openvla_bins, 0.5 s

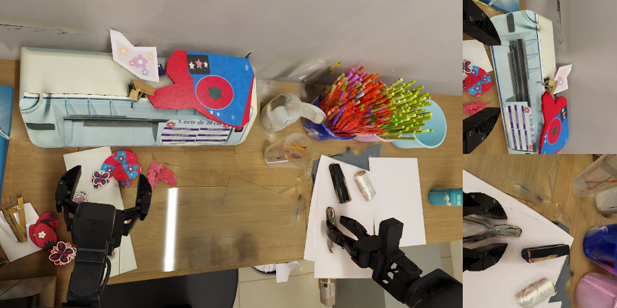R 311 206 954, -39 -38 84, 92 -18 34, 45. L -236 30 633, -8 -73 67, 94 16 29, 105. Camera 842, 32 -13 -94

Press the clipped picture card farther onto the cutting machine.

124 112 103 129 128 124 107 141 102 119 129 126 101 255
